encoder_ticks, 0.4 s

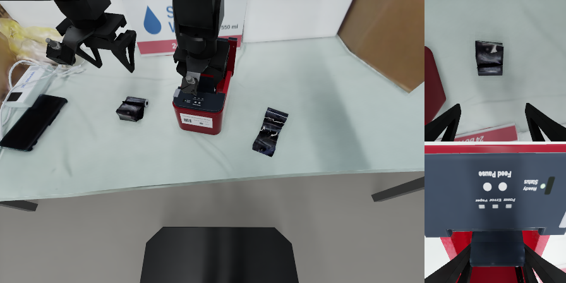R joints -101 -2 113 -77 -4 69 -6, 566 46 87, 10 -1 -100, 21 98 1, 53. L joints 103 -45 -113 101 -70 -40 70, 567 241 135, 1 -1 -100, 20 98 -1, 75. Torso joints 140. Base. Camera 216 24 408, 50 1 -87, 0 -100 0
904,2025,3330,1177,1998,2838,1983,53,3225,1540,761,3194,1257,1596,2840,75,140,0,0,2048

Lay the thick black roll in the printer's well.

934,2020,3346,1194,2017,2820,1980,42,3225,1540,761,3194,1257,1596,2840,76,140,0,0,2048
